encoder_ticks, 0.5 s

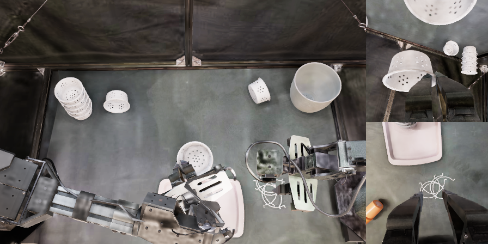R joints -4 -26 44 -1 52 2, 25 -190 157, 3 32 -95, 100 -8 1, 26. L joints -13 30 -28 42 108 52, 39 21 240, 69 16 -71, -41 89 -19, 2. Camera -172 11 955, 40 1 -92, 0 -100 -1
2007,1757,2554,2036,2636,2071,26,1896,2384,1731,2521,3276,2641,2

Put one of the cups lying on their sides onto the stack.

2007,1757,2554,2036,2636,2071,28,1863,2435,1666,2546,3324,2651,0
